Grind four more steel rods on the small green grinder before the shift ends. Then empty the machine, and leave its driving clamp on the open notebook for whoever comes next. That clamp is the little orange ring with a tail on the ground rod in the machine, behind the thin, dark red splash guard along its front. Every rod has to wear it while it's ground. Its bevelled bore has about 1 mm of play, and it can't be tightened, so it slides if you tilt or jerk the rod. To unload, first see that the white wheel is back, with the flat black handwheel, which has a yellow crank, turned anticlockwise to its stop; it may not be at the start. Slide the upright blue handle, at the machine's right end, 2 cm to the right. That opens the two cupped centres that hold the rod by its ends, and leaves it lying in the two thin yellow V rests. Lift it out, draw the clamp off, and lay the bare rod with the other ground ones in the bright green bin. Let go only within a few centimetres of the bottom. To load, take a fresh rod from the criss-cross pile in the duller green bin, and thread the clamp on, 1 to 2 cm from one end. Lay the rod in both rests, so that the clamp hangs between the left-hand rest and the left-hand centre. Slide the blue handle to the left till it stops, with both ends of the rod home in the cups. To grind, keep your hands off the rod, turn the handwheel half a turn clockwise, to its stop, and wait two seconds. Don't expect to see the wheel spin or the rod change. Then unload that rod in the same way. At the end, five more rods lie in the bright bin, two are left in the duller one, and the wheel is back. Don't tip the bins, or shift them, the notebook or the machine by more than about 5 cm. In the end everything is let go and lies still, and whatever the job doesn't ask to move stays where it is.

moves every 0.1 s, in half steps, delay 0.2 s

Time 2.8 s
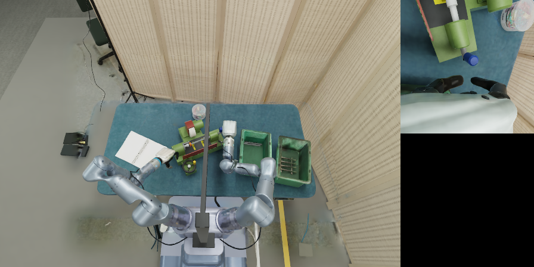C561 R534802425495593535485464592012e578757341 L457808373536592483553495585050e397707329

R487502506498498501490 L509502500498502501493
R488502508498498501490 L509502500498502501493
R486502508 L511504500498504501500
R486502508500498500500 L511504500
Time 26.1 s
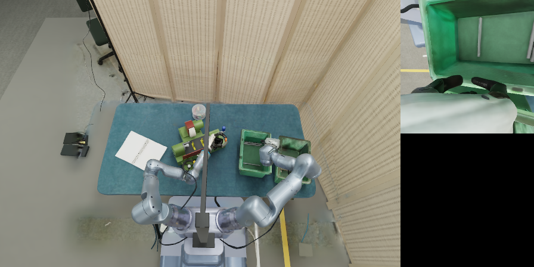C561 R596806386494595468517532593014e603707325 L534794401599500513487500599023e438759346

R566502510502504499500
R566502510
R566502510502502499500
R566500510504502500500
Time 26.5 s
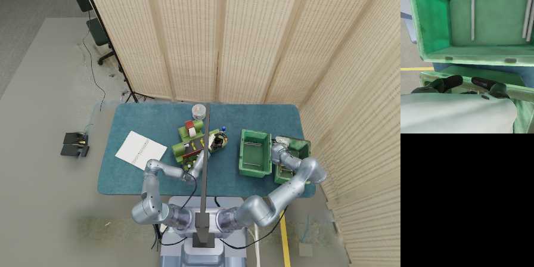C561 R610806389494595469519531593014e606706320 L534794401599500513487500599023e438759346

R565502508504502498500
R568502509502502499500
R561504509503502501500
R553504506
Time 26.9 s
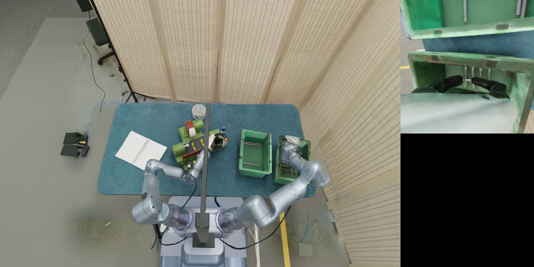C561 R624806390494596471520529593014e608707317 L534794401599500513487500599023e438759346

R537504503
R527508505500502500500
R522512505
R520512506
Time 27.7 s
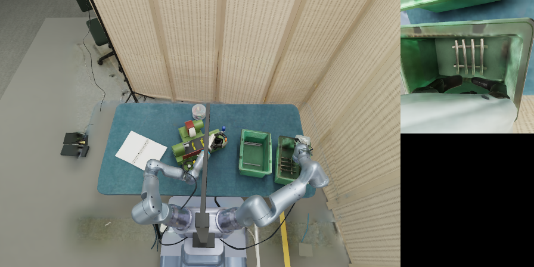C561 R639809392493596473523528593014e609711318 L534794401599500513487500599023e438759346

R503514503
R501514502
R503514501
R503508501
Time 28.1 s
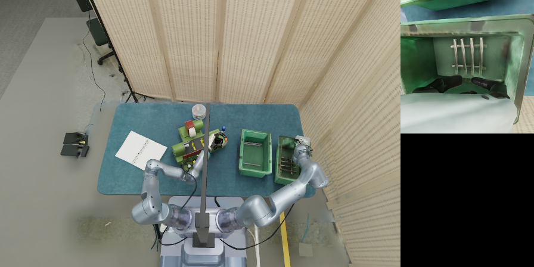C561 R639811392493596473523528593014e610713318 L534794401599500513487500599023e438759346

hold
hold
hold
R499512503
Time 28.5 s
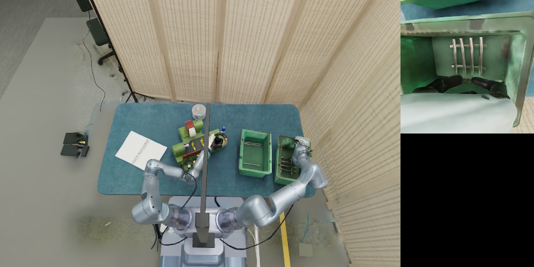C561 R640813392493596473523528593014e610715318 L534794401599500513487500599023e438759346

R499524503
R500544500
R502558499
R499566498
R499564498
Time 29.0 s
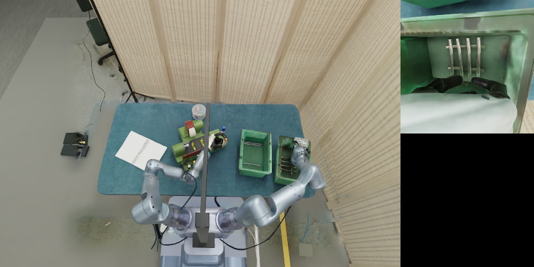C561 R640817393494596474523527594014e611719318 L534794401599500513487500599023e438759346

R500564500
R500564500
R496538500
R496532500
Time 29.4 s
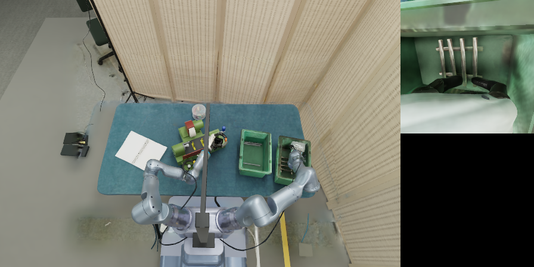C561 R640832393494596473523527593014e611733319 L534794401599500513487500599023e438759346

R501534502
R497540497
R496522502
R498518501
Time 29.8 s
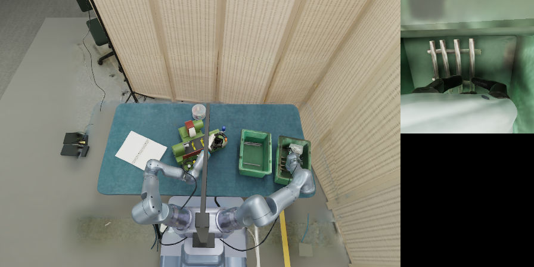C561 R640840393494596473523527593014e609740320 L534794401599500513487500599023e438759346

R501518502
R498520501
R498516501
R496510502
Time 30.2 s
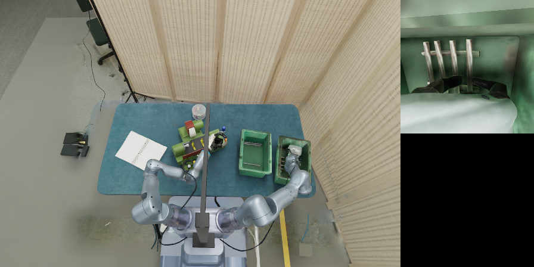C561 R640844393494596473523527593014e608744320 L534794401599500513487500599023e438759346

R498510501
R500512500
R498514501
R498510501
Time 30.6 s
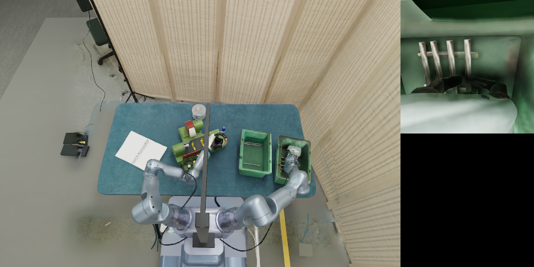C561 R640846393494596473523527593014e607747320 L534794401599500513487500599023e438759346

R498502501500498500482
R496500502500498500482
R498500501
hold
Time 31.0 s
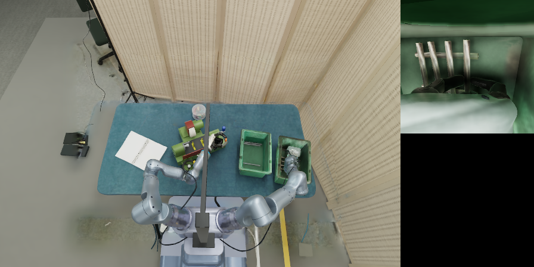C561 R640848393494596473523528593009e607748320 L534794401599500513487500599023e438759346

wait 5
R500482500
R500466500
R506432499
R506406499
R508388503
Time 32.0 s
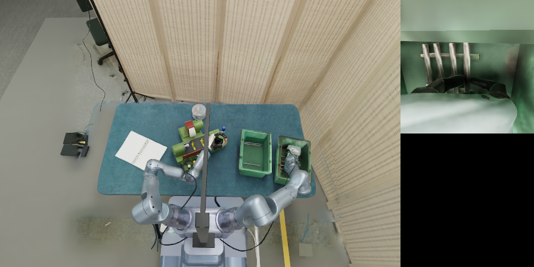C561 R639843393493596473522528594009e608743320 L534794401599500513487500599023e438759346

R507386501
R504388500
R503390501
R485412505504498500496
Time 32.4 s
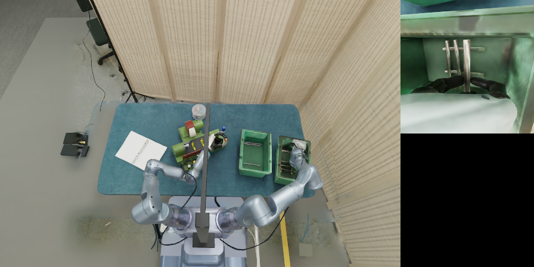C561 R639824393493596473522528594009e611724319 L534794401599500513487500599023e438759346

R469434510509496500496
R451464509513494499496
R447480509515492495496
R442490509515490495496
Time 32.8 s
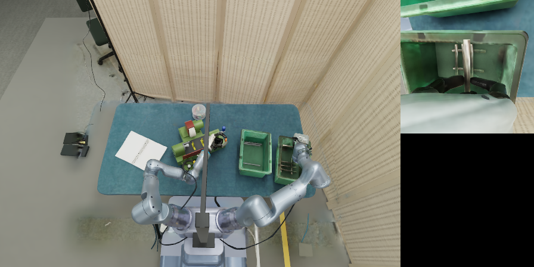C561 R635806394493597476520525595009e609708317 L534794401599500513487500599023e438759346

R441490511516490497496e511514486
R440490512516490497496e507516492
R440488512515490495496
R438488513516492497496
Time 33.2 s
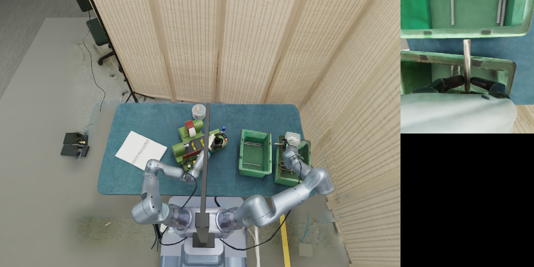C561 R621802396495599489514512598009e612711311 L534794401599500513487500599023e438759346

R439490515516490497496
R438490513517490499496
R438490513517492499496
R438488513517492499496
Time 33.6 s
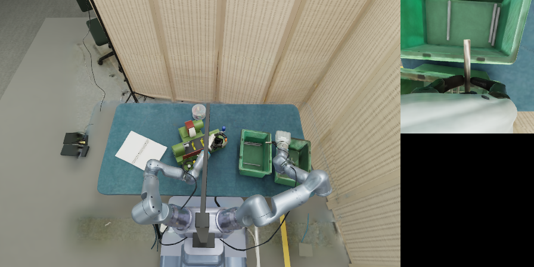C561 R609801398497600498508502600008e614716311 L534794401599500513487500599023e438759346

R434488515517492499496
R434488515519490498496
R433488513519490498496
R435490512517492499496
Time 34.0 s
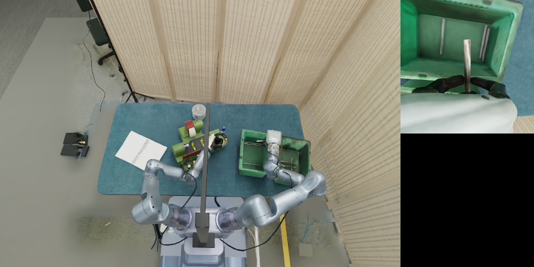C561 R596799401497599510502490600008e614725313 L534794401599500513487500599023e438759346

R434488515517492499496
R431488514517490499496
R431488512517490499496
R432490509515492500496
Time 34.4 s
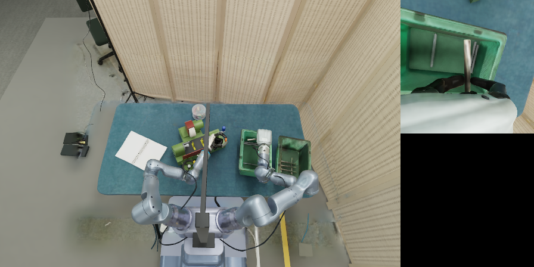C561 R580797404497597523494477597008e611736317 L534794401599500513487500599023e438759346

R435492507513492500496
R459494506509496500496e481518522
R470496502e480510524
R469496499
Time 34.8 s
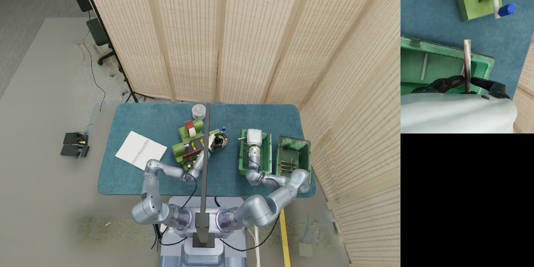C561 R567795405496595532489468594008e607745322 L534794401599500513487500599023e438759346

R463498497
R471498498501498502496
R484498499
R487498500
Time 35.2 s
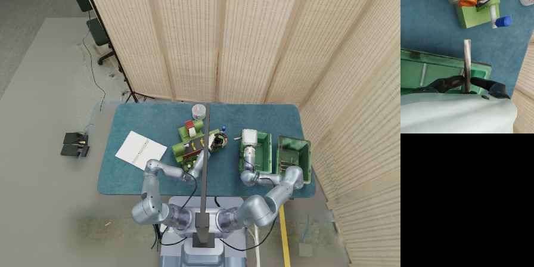C561 R561795405496594533488467594008e603748326 L534794401599500513487500599023e438759346

R484498499
R484498499
R486498498
R484498499
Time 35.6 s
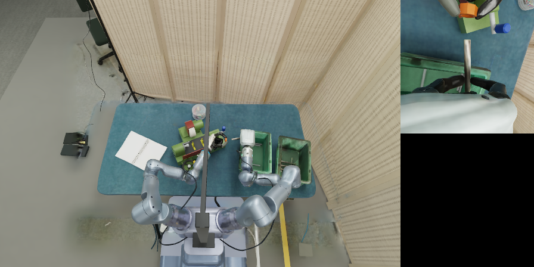C561 R558795405496594533488467593008e601749327 L534794401599500513487500599023e438759346

R484498499
R491496500
R497496499
R500498500
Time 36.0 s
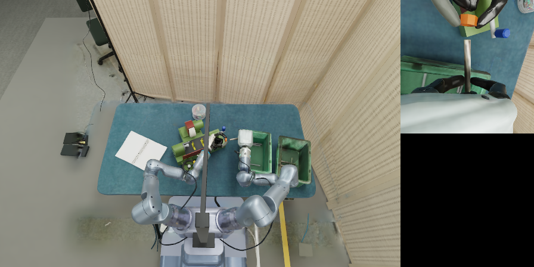C561 R555795404496594533488467593008e599751329 L534794401599500513487500599023e438759346

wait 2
R494498501
R488498499
R484498499
R486498498
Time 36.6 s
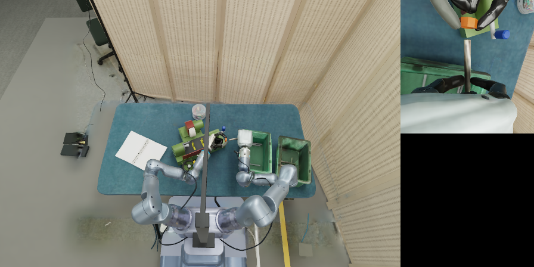C561 R555795404496594533488467593008e598751329 L534794401599500513487500599023e438759346

R488498499
R491498500
R488498499
R486500498
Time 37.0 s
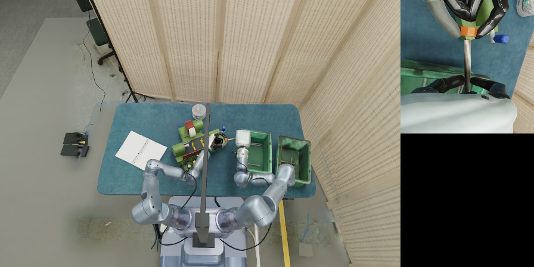C561 R552795404496594533488466593008e596753331 L534794401599500513487500599023e438759346

R484500499
R485498500
R482500499
R490500498
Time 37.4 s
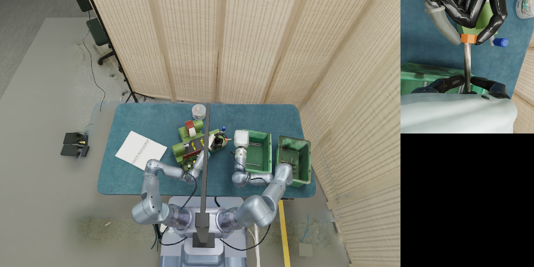C561 R549795403496594534488466593008e594754332 L534794401599500513487500599023e438759346

R490500498
R487500500
R489500500
hold
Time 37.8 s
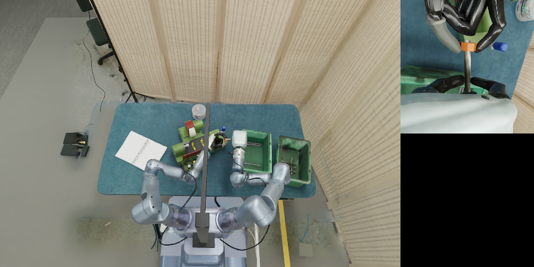C561 R547795403496594533488466593008e592755333 L534794401599500513487500599023e438759346

hold
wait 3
L500500500500500500523
L500500500500500500523
L500500500500500500515
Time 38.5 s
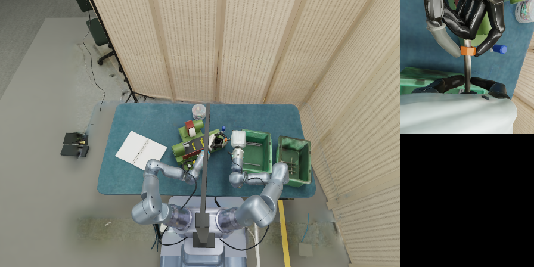C561 R546795403496594533488466593008e591756333 L534794401599500513487500599023e438759346

L500500500500500500505
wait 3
L490500498
L479500498
L455502498
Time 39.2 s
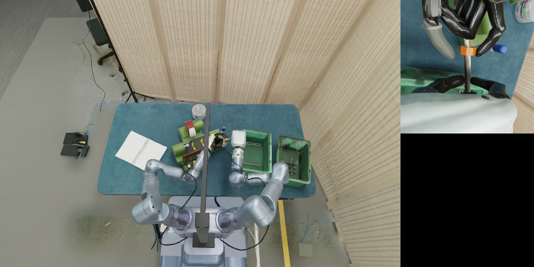C561 R546795403496594533488466593008e591756333 L534794401599499513487500599033e437759346

L440502494
R494500501 L432502491500502504500
R488500503 L432502491499504507500
R467504510502494499496 L430504492498508514500
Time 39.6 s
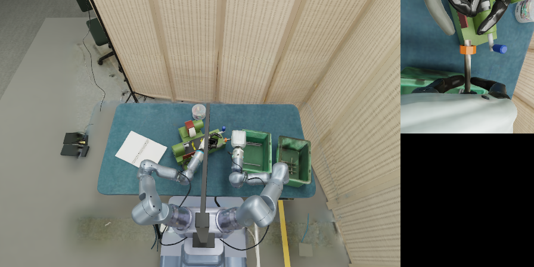C561 R546795403496594533488466593008e591756334 L524793400599500513487500599033e429757345

R449506514502490499496 L431506489498514521500
R433508517500488500496 L434510486501516526500
R432508520500488500496 L439516482504516529500
R429508519500488500496 L443518475505516531500
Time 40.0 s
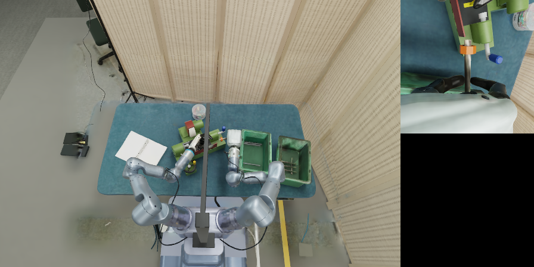C561 R538795405495594534484466592008e586757336 L511794398599511505495499600033e415747344

R431508518498490501496 L444520473508516532500
R429508519498488501496 L446518472510518531500
R432508520500488500496 L445520470509518533500
R431508518500488500496 L445520470509518533500
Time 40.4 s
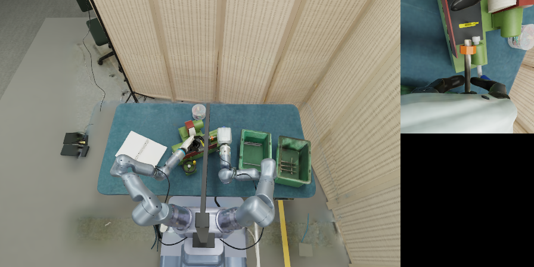C561 R524797410492594533477466591008e578758340 L499797394594533495508494599033e407735342

R429508519500488500496 L447520469508518532500
R429508519501488502496 L446520472510518531500
R430508516501488502496 L446520472510516531500
R435516512500490500496 L445520470509516533500
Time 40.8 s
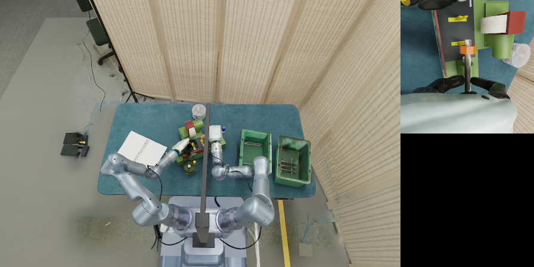C561 R512798414490594533470466589008e570758343 L489800388584553487521490597033e403726340

R440524508498492501496 L445520470508516532500
R453540497 L447518471510518531500
R463548491e456512496 L450518472508516532500
R478534490e470502501 L468512482504510518500
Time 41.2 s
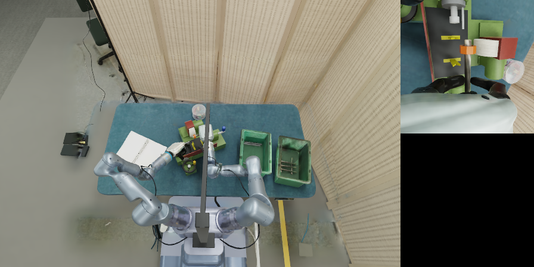C561 R498803416487594532465466587008e560760344 L477805382565574482537490592033e401717337

R489530494 L474508486504508514500
R497536499 L467510484506510517500
R493538494 L469510485503508516500
R492528497 L476508487502506514500
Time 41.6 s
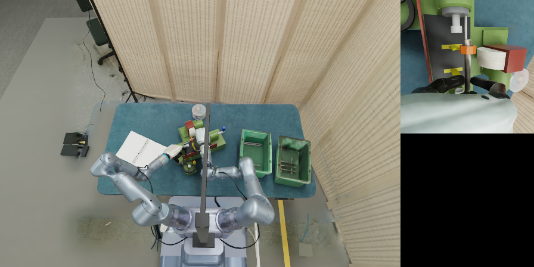C561 R494811415486594532465466587008e554762343 L470807378551584480547492588034e401712335

R497522499e484494503 L483506488503504512500
R497518499e485490507 L486504493503504507500
R503514501 L487504495501504506500
R503514501 L485506496501502508500
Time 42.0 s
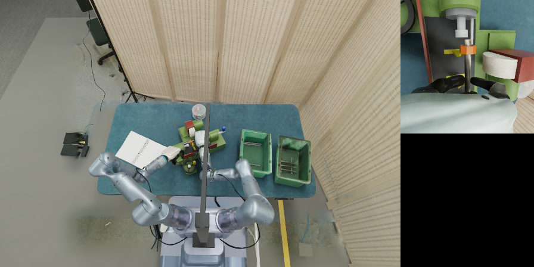C561 R492816414486594531464466587008e551763342 L465809375542589480551494586034e401710334

R500516500 L487506495501502508500
R500514500 L489504494502502505500
R500510500e489492505 L491502495
R500506500e490488507 L495500498
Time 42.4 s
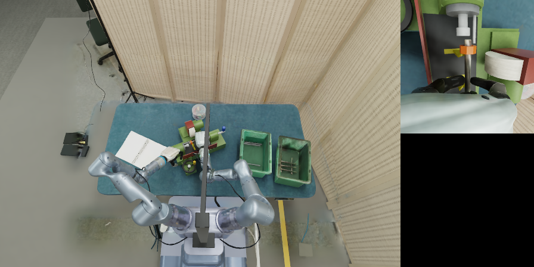C561 R493819415486594531464466587008e550764341 L463810374537591481554496584034e401709334

hold
R503498503
R503498503
hold
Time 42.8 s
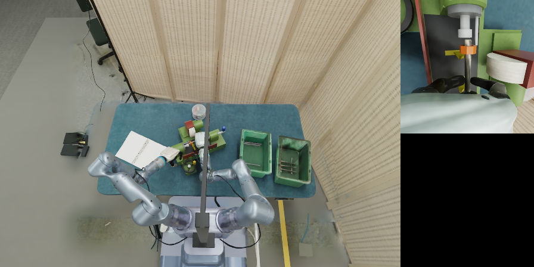C561 R492820414486594531464466587008e548763342 L462810374536591481554496584034e401709334

hold
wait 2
R502506499
R502512499
R499512498
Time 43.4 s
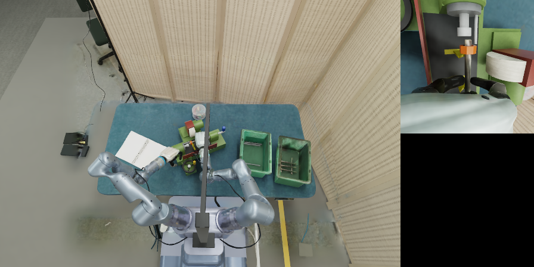C561 R493820415487594532464466587008e548763342 L462810374536591481554496584034e401709334

R497512499
R500514500
R499514498e487494501
R499508498499498498523e488492503
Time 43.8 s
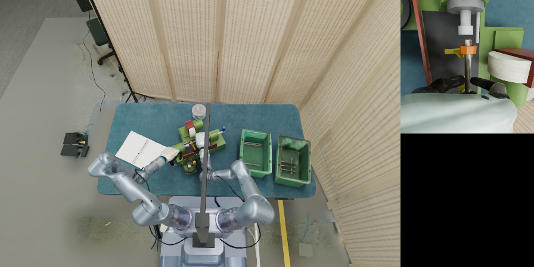C561 R493822415487594532464466587008e547764341 L462810374536591481554496584034e401709334

R499502498501498497523
R499502498500500500512
R499502498500500500505
hold
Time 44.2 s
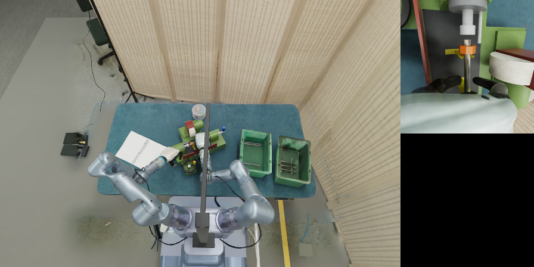C561 R493823415487594532463465586019e546763341 L462810374536591481554496584034e401709334

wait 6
R503484501
R503466501
R515446509500504500500
R523436512
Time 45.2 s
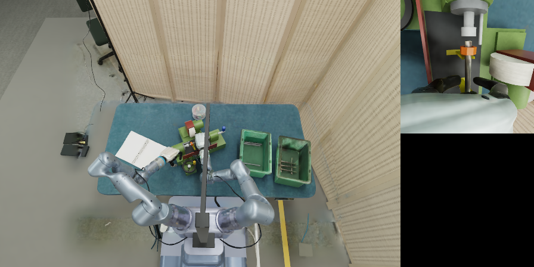C561 R493822414487594532463466586020e547762342 L462810374536591481554496584034e401709334

R516456510
R531478515501508502495 L502500499501502502500
R545486517498512501495e514478511
R557480525500514500492e518476511 L513502505504514505500
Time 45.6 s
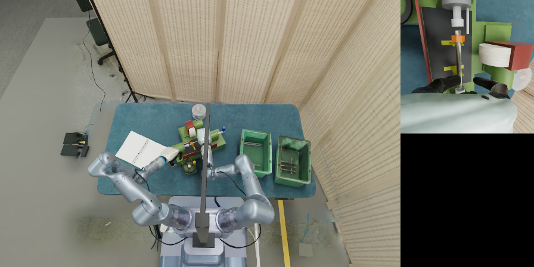C561 R496812416488594532464465587020e551756346 L462810374536591481554496584034e401709334

R555480524500512500493 L523506507510524508500
R556484521500514500493 L530508508514530511500
R556484523500514500500 L535508508515532513500
R554484522500512500500 L535508510516534515500
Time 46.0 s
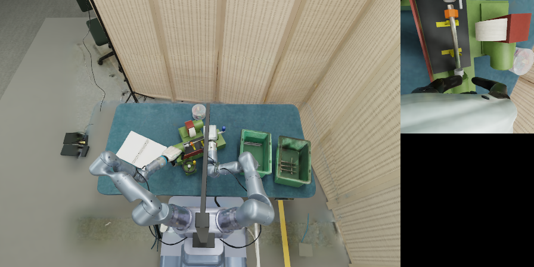C561 R507809421490594533473466590013e556752348 L465811375530594482563495577034e402710336

R556484523500512500500 L536508508515534513500
R555490524500508500493 L535508508515534513500
R555496525500504500493 L535508508515534513500
R557498525 L535508508515534513500
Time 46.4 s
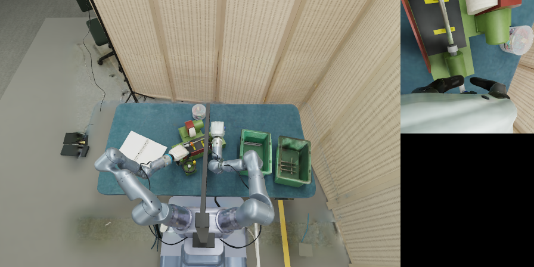C561 R519805426493594534481465592005e561749348 L472812377517598487580494559034e406711340

R556498523 L535508510516534515500
R555500524 L535508510516534515500
R548502520 L532506507512530512500
R535500515 L522504505510522507500
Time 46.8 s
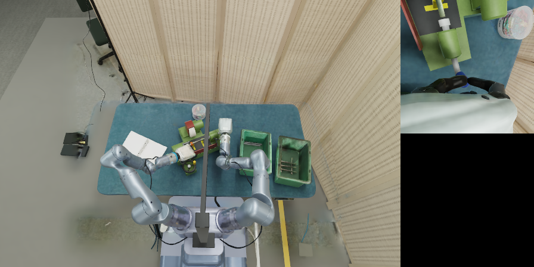C561 R531805431494594534482465592000e569747348 L478814378504600495593498538034e411711344

R525506511 L523504507510520507500
R520512511 L523508507510520508500
R521516508 L524506504510518507500
R512510503 L514504502504512505500
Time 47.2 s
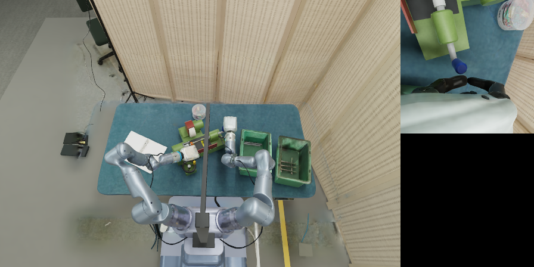C561 R538806434494594534482465592000e573746347 L483816380497600501597502523034e415712346

R503512501 L510508502503508503500
R500514500 L506512504503504501500
R499516498 L506512499500504500500
R499516498 L505512502
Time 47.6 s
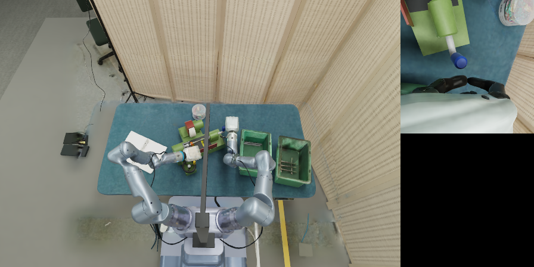C561 R540808435494594534482465592000e574747346 L485817380495600505599505515034e417713348

R498516501 L503514501503504501500
R498512501 L503512501
R499506498 L503506501
L503500501
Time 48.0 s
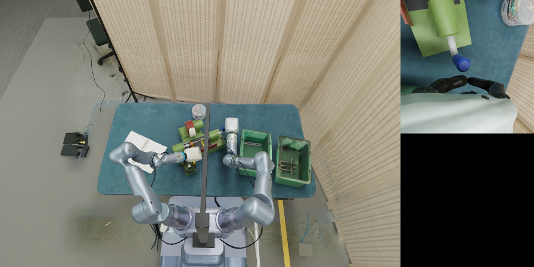C561 R540811435494594534482465592000e573750346 L486820380495600505599505513034e418715348

hold
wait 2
L501512502
L499524503
L496526502
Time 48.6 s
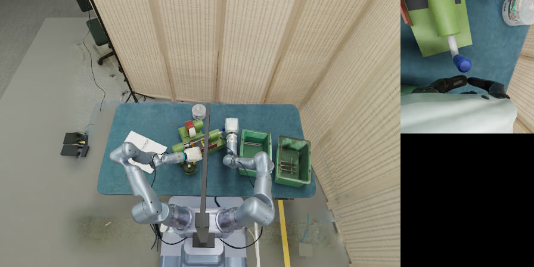C561 R540812435494594534482465592000e573750346 L486820381495600506599505513034e418716349

L496520502
L498516501
L498516501
L500516500
